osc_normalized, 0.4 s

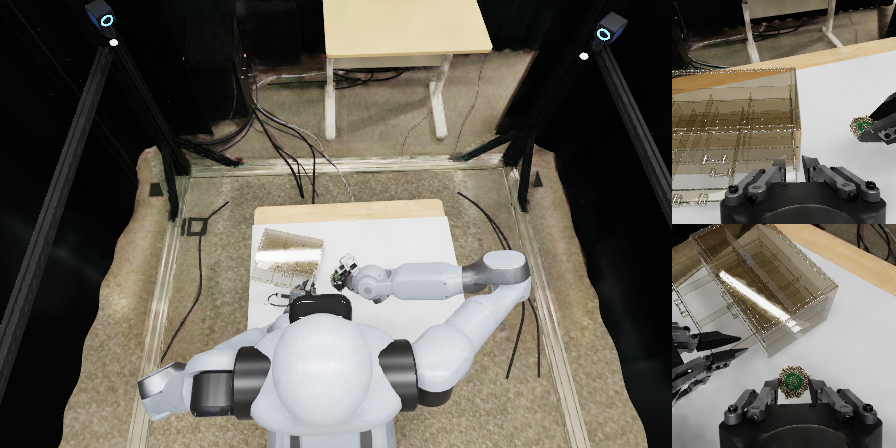R 384 -41 113, 39 31 -87, 62 -78 0, 33. L 382 48 91, 73 -20 -66, -28 -96 -1, 19. Camera -95 -13 1429, 47 -3 -88, -5 -100 0

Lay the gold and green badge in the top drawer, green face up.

[0.002, 0.000, -0.001, -0.002, 0.003, 0.000, 0.51, -0.032, 0.011, 0.076, 0.004, 0.004, 0.002, 0.56]
